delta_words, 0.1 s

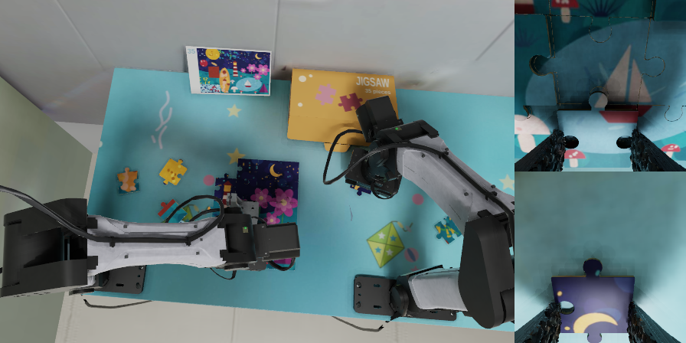R 226 841 210, -1 100 0, 94 1 -35, 44. L -32 836 61, 0 100 0, 100 0 -5, 43. Camera 854, 0 96 27, 100 0 0

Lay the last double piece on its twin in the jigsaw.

R near 1 tipaway 0 close 8 L right 0 close 10
